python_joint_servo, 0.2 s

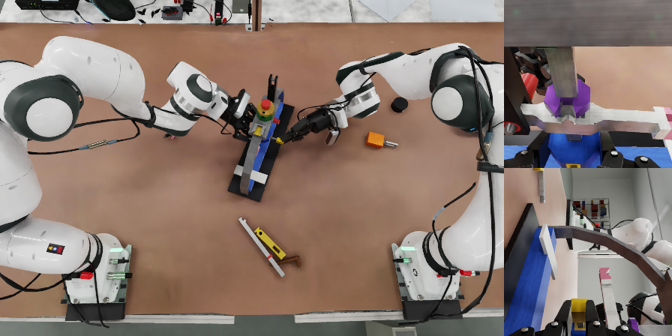R joints 10 49 12 -109 76 94 115, 380 -80 106, -49 87 -1, -1 1 100, 16. L joints -11 36 -33 -114 -64 144 129, 399 -2 112, -28 -75 -60, -94 35 0, 49. Camera -88 36 1046, 36 0 -93, -1 -100 0
right.servo_j([0.167, 0.854, 0.213, -1.895, 1.327, 1.649, 2.004])
right.gripper.move(0.016)
left.servo_j([-0.199, 0.625, -0.569, -1.998, -1.114, 2.508, 2.252])
left.gripper.move(0.049)

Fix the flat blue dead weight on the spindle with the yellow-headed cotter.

right.servo_j([0.177, 0.885, 0.220, -1.847, 1.336, 1.649, 2.017])
right.gripper.move(0.000)
left.gripper.move(0.009)
